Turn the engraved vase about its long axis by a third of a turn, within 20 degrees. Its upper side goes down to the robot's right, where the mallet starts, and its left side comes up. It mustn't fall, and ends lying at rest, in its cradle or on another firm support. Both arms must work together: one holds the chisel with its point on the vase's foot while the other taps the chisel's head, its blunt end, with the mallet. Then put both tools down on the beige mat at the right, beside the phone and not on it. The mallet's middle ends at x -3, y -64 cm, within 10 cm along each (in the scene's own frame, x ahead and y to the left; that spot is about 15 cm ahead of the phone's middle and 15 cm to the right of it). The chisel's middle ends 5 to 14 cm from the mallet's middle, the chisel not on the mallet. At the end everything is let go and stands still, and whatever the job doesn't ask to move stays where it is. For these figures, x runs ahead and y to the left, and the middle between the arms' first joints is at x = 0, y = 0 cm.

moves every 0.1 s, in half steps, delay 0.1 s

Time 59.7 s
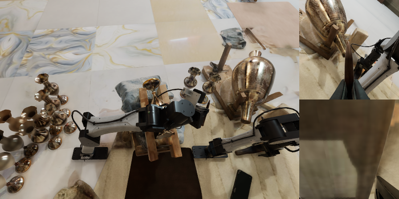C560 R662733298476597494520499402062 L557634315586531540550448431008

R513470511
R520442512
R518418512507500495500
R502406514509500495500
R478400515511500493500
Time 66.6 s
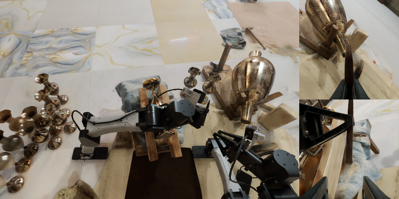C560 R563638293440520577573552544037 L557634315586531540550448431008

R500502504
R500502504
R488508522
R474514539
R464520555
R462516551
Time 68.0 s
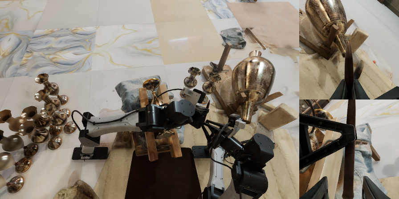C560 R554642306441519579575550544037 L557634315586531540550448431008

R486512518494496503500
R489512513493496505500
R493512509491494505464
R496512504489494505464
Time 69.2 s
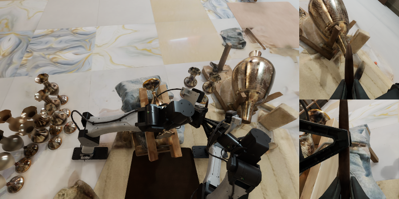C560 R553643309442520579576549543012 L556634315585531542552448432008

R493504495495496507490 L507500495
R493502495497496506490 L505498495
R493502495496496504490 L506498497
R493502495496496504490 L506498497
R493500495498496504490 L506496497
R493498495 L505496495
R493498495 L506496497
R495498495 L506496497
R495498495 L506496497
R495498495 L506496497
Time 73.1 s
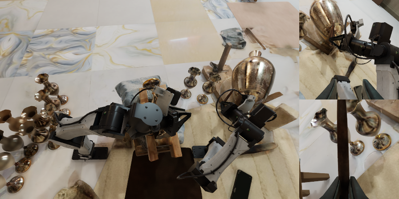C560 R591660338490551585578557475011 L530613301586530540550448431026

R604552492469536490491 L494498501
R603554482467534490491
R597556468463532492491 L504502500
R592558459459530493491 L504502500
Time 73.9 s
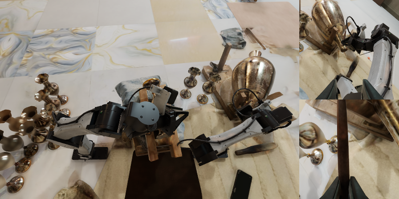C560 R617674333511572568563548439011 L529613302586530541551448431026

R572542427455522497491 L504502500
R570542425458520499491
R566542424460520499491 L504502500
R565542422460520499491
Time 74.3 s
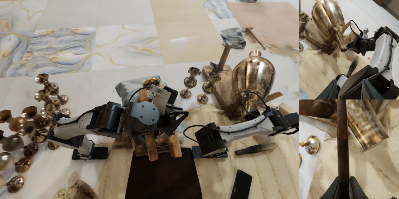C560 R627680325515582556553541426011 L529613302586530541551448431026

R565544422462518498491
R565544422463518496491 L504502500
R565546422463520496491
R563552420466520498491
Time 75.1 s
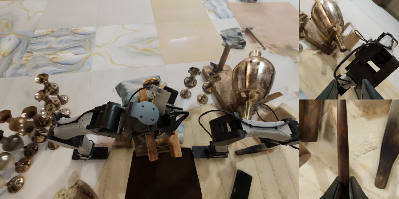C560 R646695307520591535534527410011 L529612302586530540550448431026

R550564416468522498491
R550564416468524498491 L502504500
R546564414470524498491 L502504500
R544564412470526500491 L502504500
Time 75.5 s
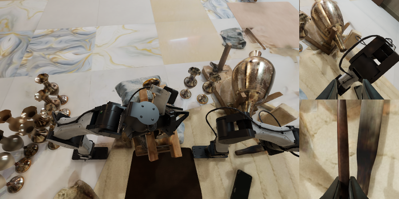C560 R652703299523593527526521406011 L529612302586530540550448431026

R540566411470526500491
R536566409470526500491
R530568410470526500491
R526568410470528502491
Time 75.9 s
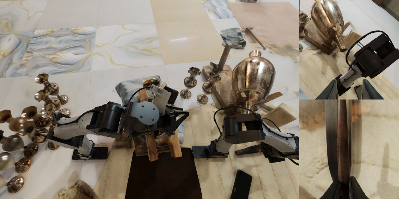C560 R657714289526595518515514402011 L529613302586530540550448431026

R520572413470526502491
R516574416472526501491
R512576430474522501491
R510576444476516501491
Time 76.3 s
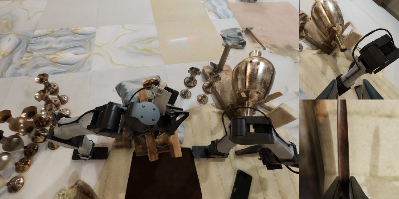C560 R659725282527596511507509401011 L529613301586530540550448431026

R507564457480512500491
R503550461482510500491
R504528463482510500519
R502516468482510500519
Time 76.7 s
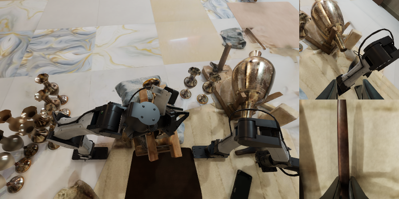C560 R660731281529595509506508400021 L529613301586530540550448431026

R498510468482508504515
R491512471485508506500
R487514473485508508500
R487514473485508510500
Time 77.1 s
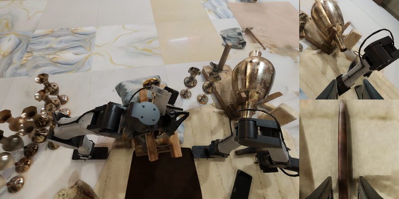C560 R661731280531595508506507400028 L529613301586530540550448431026

R479488474487508510500
R473460479489506507500
R478456484491506505500
R484440488492504501500
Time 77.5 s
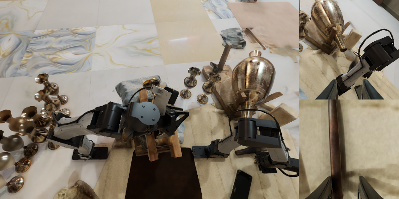C560 R657729278527596504503503400028 L529613301586530540550448431026

R489438489494502501500
R485440490
R489452489
R487458491
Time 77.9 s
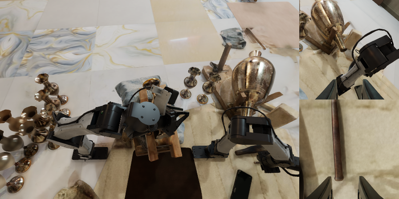C560 R656722278528596504502503400028 L529613301586530540550448431026

R487464493
R491460491494500501500
R495460491494500499500
R495460489494500499500
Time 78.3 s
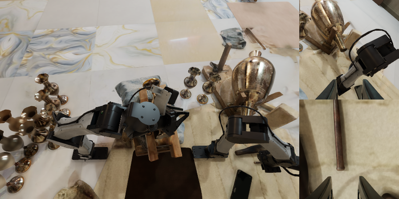C560 R655719278527596504502504400028 L529613301586530540550448431026

R495462491494500499500
R495464491494498499500
R497466490494498499500
R497472490494498499500
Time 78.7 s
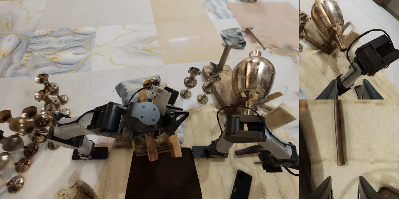C560 R654717278526596504501504400028 L529613301586530540550448431026

R499476490494498499500
R501478492494498499500
R503478490494498497500
R505478489494498497500
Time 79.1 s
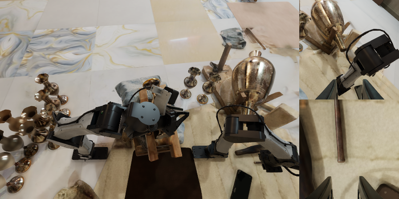C560 R653716278525597504501504400028 L529613301586530540550448431026

R505478489494498497500
R503482492494500497500
R501490494
R498498496
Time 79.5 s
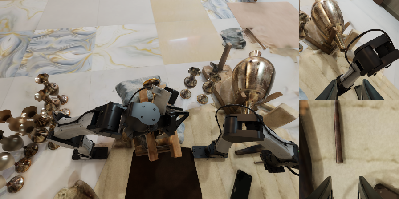C560 R654714277528596502502502400028 L529613301586530540550448431026

hold
hold
hold
hold
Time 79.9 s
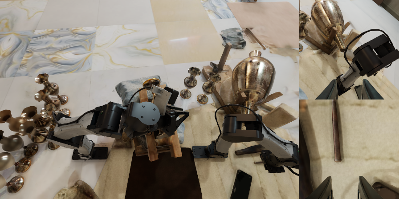C560 R654714277527596502502501400028 L529613301586530540550448431026

hold
hold
hold
hold
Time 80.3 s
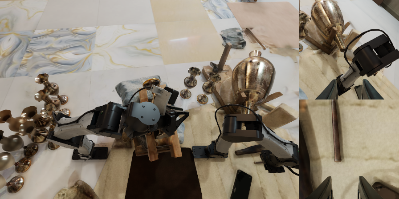C560 R654714277527596502502501400028 L529613301586530540550448431026

hold
hold
hold
hold
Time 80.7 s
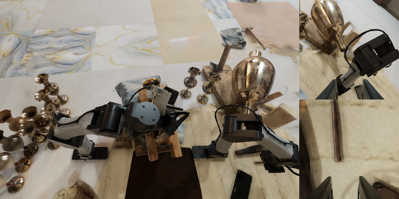C560 R654714277527596502502501400028 L529613301586530540550448431026

hold
hold
hold
hold
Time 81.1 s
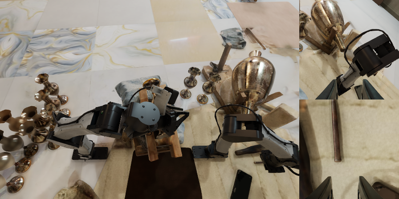C560 R654714277527596502502501400028 L529613301586530540550448431026

done
